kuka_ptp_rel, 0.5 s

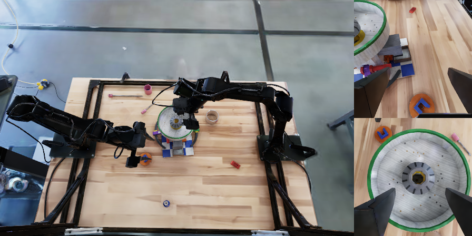R joints -14 108 97 -56 -10 -21, 85 -18 180, -7 41 -91, 99 15 -2, 66. L joints -10 68 35 -6 -5 -2, -53 118 144, -6 -77 -64, -99 10 -2, 79. Camera -314 6 1024, 42 0 -91, 1 -100 1

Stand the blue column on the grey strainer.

R: PTP_REL {A1 -2.72, A2 -6.07, A3 -9.94, A4 8.66, A5 -5.09, A6 -2.61}
L: PTP_REL {A1 -6.81, A2 3.70, A3 1.08, A4 1.62, A5 -4.70, A6 -4.01}
L: GRIP(79.8)
